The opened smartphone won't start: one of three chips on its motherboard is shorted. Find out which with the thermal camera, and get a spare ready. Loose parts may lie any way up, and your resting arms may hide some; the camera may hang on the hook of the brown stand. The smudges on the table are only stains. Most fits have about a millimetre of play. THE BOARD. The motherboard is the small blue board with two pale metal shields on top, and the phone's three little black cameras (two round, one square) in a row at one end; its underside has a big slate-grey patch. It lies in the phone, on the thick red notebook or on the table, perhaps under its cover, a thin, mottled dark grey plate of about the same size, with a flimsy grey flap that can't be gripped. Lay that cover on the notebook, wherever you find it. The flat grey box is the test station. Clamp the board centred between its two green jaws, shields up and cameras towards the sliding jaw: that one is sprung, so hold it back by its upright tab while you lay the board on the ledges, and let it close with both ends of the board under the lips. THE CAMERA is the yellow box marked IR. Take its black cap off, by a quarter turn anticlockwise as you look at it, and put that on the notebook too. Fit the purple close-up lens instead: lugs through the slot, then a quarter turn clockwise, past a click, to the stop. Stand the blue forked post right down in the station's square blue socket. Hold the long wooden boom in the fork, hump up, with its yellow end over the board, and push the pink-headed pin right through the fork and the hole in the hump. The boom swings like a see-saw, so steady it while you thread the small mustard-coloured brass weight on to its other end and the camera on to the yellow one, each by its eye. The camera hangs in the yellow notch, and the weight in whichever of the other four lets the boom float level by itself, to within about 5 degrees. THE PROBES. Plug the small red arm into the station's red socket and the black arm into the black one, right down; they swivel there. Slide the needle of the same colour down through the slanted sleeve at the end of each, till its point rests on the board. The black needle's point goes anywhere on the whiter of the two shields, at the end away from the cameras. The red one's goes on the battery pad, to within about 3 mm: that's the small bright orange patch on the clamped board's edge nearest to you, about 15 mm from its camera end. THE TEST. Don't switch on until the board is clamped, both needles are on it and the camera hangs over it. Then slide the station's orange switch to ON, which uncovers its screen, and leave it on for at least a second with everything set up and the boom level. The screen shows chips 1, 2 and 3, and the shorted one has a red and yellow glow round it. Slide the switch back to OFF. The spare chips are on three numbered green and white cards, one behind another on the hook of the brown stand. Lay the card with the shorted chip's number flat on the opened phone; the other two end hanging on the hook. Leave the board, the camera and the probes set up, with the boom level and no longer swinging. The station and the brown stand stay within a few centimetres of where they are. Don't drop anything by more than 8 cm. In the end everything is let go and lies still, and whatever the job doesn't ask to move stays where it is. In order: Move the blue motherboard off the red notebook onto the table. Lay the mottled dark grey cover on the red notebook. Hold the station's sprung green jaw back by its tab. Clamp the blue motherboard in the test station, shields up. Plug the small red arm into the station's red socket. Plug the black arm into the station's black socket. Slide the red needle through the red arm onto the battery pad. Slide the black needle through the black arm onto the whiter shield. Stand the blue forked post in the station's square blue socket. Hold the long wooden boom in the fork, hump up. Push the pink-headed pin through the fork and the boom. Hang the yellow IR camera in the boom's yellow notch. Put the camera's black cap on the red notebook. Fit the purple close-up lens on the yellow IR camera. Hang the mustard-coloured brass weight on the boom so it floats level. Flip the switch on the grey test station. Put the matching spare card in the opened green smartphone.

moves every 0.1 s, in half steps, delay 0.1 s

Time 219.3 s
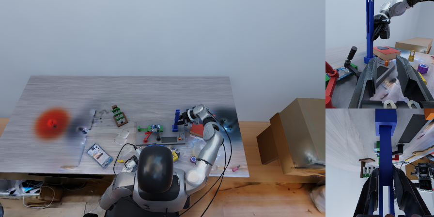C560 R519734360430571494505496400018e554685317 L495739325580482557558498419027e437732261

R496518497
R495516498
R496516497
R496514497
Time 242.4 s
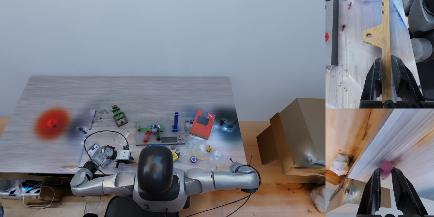C560 R599761297526594520446497584014e577675274 L456756308569572492486502401013e416700273

R504500498500502500486
R501500497500502500486
hold
R501482497 L492458535513502500490
R501464497 L486416571528502498490
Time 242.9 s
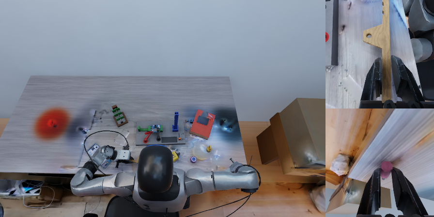C560 R599760297526594520446497584014e577674274 L456755309569572492486502401013e415699274

R497452499 L486384596539502494490
R496452502 L492376602544498490490
R456458533503482521490 L501372599548498490490
R416462565508466540490 L509372596553496490490
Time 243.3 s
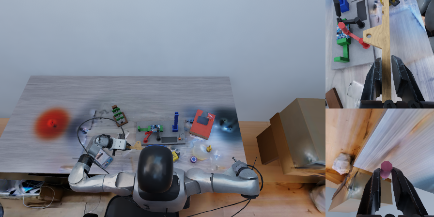C560 R599752297525595521446496584014e575670269 L454737326571570508485526405013e415694278

R391460582514458556490 L524374591557494490490e503502525
R389452583518458560490 L534376588562492490490e503510530
R384446583523462562490 L555386582569488491490
R385440580529466564490 L572398574572486492490
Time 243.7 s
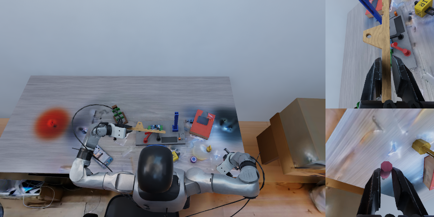C560 R580745311483594531432466565014e575671270 L461710345575554538491566425013e416694284

R384434576533470564490 L597422562574486493490
R385428574536474565490 L613434554577484494490
R383422570538478564490 L629468542575482499490
R382418568540480565490 L637492536573482500490
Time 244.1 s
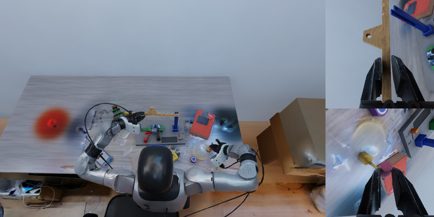C560 R562737322449576539440436547014e577673275 L479697355575529560499590457013e419698292

R379414563542482564490 L639518530571484504490
R378412559544484563490 L636532529569484504490
R377408553543486561490 L581534521546486507490e574552553
R375406549541488562490 L529528510525490506490e534534515
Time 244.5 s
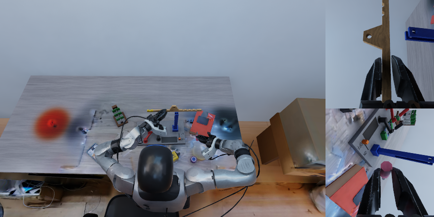C560 R540725333420538546469408522014e577677281 L507700360571502571501600496013e432708309

R375406545540492560490 L495514509512492503490
R375404540538496560490e500544542 L503506501509500500490
R420430528525500539490e501534524 L505498497509500500490
R462450518517502521490 L505494497509502500490
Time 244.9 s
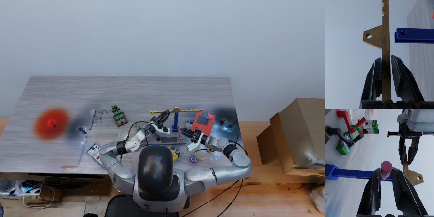C560 R521716338411506546496400507014e577681286 L506704361568502573500600498013e435712310

R489460514514500506490 L504488498508500498490
R492476506507500505490 L504486498508500498490
R494480505504500505490 L504486498506500499490
R494480505504500505490 L505486497506502499490
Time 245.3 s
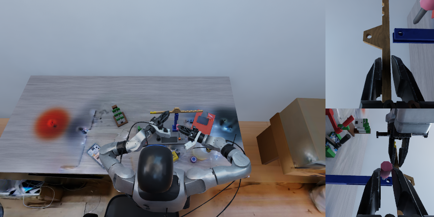C560 R519713340412501547500400502014e578683287 L506704361568501573499600499013e435712310

R495482503504498505490 L505486497506502499490
R495482503504500505490 L505486497506502499490
R495480504504500505490 L504486498506500499490
R495482504504500505490 L504486498506500499490
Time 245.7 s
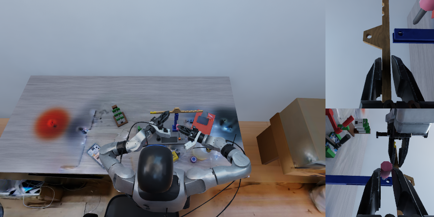C560 R519713340412500547500400502014e578683287 L506705361568501573499600499013e435712310

R495482504504500505490 L504486498506500499490
R495480504504500505490 L505486497506502499490
R495482504504500505490 L505486497508502498490
R495482504504500505490 L505486497506502499490
R495480504504500505490 L504486498506500499490
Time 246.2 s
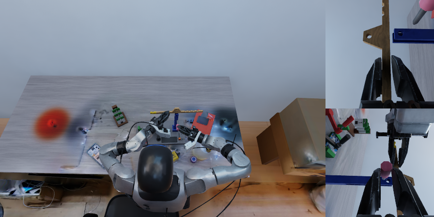C560 R519713340412500547500400502014e578683287 L506704361568501573499600499013e435712310

R495482504 L504486498506500499490
R495482504504500505490 L504486498506500499490
R495482504504500505490 L505486497506502499490
R495482504504500505490 L505486497506502499490
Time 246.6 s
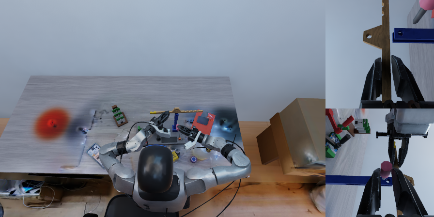C560 R518713340412500547501400501014e578683287 L506705361568501573499600499013e435712310

R495480504504500505490 L505486497506502499490
R495484504 L504486498505500497490
R496488502 L504486498505500497490
R496492502 L504486498506500499490
R496492502 L504486498506500499490
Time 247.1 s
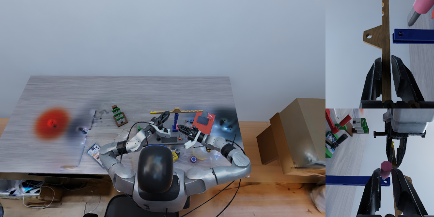C560 R518712340412499547502400501014e578683287 L506704361568501573499600499013e435712310

R496492502 L504488498506500499490
R496492502 L504488498
R496492502 L505490496
R498494501 L505490496
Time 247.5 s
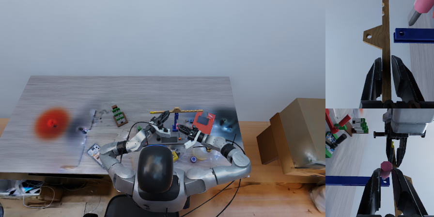C560 R518711340412498547502400500014e578683287 L506704361568501573499600500013e435712310

R497496499 L505490496
L505490497
L505490497
L504492498
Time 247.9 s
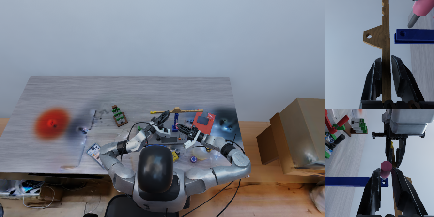C560 R518711340412498547502400500014e577683287 L506704361568500573500600500013e436712310

L502494499
L502494499
L502496499
L502496499
L500500500
L500506500
L498508501500502500490
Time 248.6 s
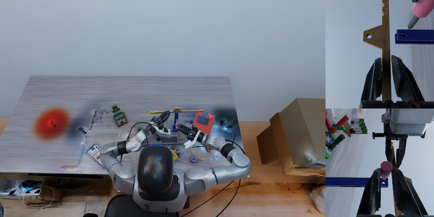C560 R518711340411498546503400500014e577683287 L506704360568499573500600501013e436712310

L499510503
L499510503
L499510503498500501490
L498508501
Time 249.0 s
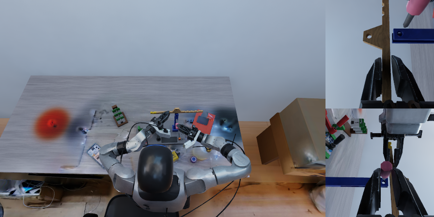C560 R518710340411498546503400500014e577683287 L506705361569500573499600501013e435713309

L500506500
L498504501
hold
hold
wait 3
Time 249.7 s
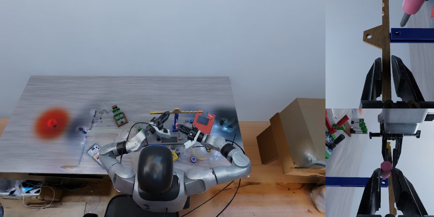C560 R518711340412498547503400500014e577683287 L506706361569500573499600501013e435713309

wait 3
L502496499
L505494496502498499490
L505494496
L505492496
L504494498
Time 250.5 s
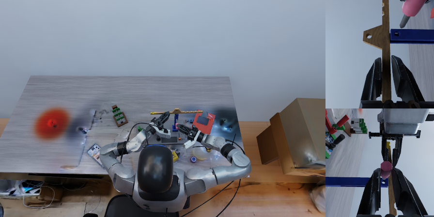C560 R518711340412498547503400500014e577683287 L506706361568501573499600500013e435713309

L503494496
L503494496
L503494496
L502496499
L502496499
L502494499
L502496499
L502496499
L502496499
L502496499
L502494499
L502496499
L502496499
L502496499
hold
L502496499
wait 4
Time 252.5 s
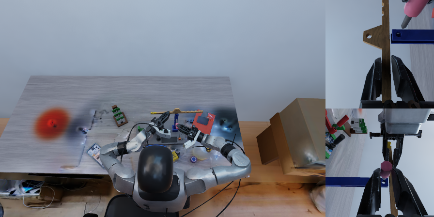C560 R518711340412498547503400500014e577683287 L506705360568500573499600501013e436713309

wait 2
L500502500
hold
L500504500
L498506501
L498506501
L498508501
L497508504
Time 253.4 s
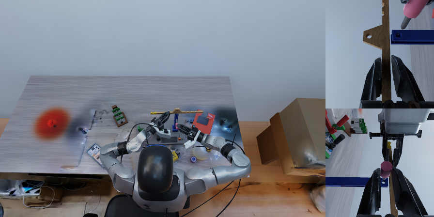C560 R518711340412498547503400500014e577683287 L506705360568500573499600502013e436713309

L499508503
L498508501
L498508501
L498508501
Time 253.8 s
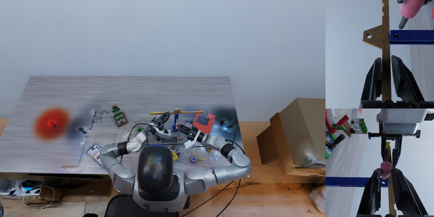C560 R518711340412498547503400500014e577683287 L506706360568500573499600502013e436713309

L498508501
L498510501
L498514501
L498514501
